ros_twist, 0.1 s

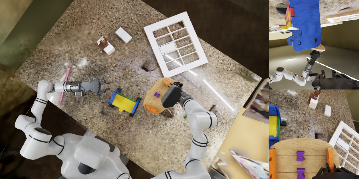R 492 -163 226, 33 38 -86, 94 -9 33, 10. L 335 123 219, 46 -87 17, 87 48 8, 25. Camera 292 -54 1163, 10 5 -99, 48 -88 1

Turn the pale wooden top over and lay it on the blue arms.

right_twist: {linear: {x: 0.044, y: 0.065, z: 0.107}, angular: {x: 0.34, y: -0.26, z: -0.13}}
right_gripper: {position: 0.000}
left_twist: {linear: {x: 0.009, y: 0.031, z: -0.018}, angular: {x: -0.05, y: 0.09, z: 0.13}}
left_gripper: {position: 0.024}
